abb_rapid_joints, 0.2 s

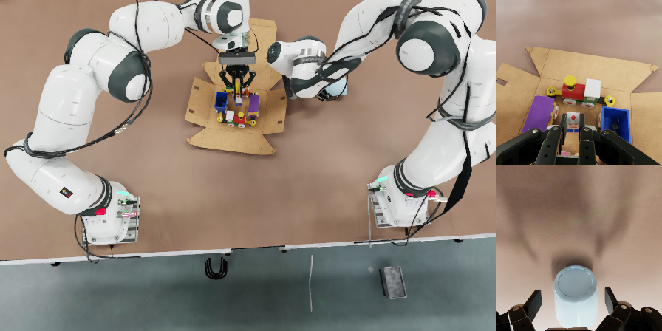R joints 25 29 18 -122 -44 112 -22, 403 -318 46, 7 -66 -75, 99 11 -1, 84. L joints -41 50 -5 -74 -20 92 144, 366 34 96, -62 4 -78, 5 100 1, 19. Camera -255 16 1139, 31 0 -95, -6 -100 -1
T_ROB_R: MoveAbsJ [24.9,28.9,18.0,-122.0,-43.9,112.4,-21.8], vmax, fine, tool0;
T_ROB_R: g_MoveTo 84.4;
T_ROB_L: MoveAbsJ [-41.0,50.2,-4.8,-73.6,-20.3,92.3,143.6], vmax, fine, tool0;
T_ROB_L: g_MoveTo 18.9;

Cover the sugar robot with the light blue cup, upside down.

T_ROB_R: MoveAbsJ [25.2,31.2,17.1,-121.3,-45.3,113.4,-20.2], vmax, fine, tool0;
T_ROB_R: g_MoveTo 84.9;
T_ROB_L: MoveAbsJ [-40.9,51.2,-4.8,-73.9,-20.2,93.6,144.6], vmax, fine, tool0;
T_ROB_L: g_MoveTo 17.8;
